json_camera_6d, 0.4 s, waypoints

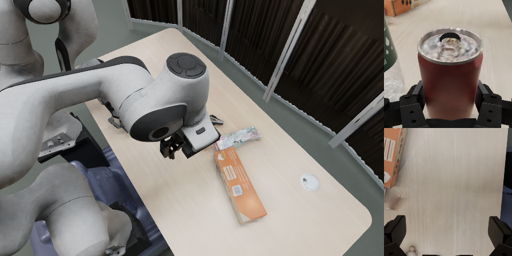R -19 59 677, -3 51 86, -83 46 -30, 85. L -260 -8 1024, 64 77 4, -71 60 -37, 49. Camera 923, 1 -52 -86
{"right": {"position": [-0.019, 0.059, 0.677], "rotation": [0.551, 0.727, -0.410, -0.834, 0.461, -0.304], "gripper": 0.085}, "left": {"position": [-0.260, -0.008, 1.024], "rotation": [0.308, -0.210, -0.928, -0.708, 0.601, -0.371], "gripper": 0.049}}

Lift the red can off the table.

{"right": {"position": [-0.019, 0.059, 0.677], "rotation": [0.551, 0.727, -0.410, -0.834, 0.461, -0.304], "gripper": 0.085}, "left": {"position": [-0.274, -0.034, 0.995], "rotation": [0.250, -0.174, -0.952, -0.823, 0.479, -0.304], "gripper": 0.049}}
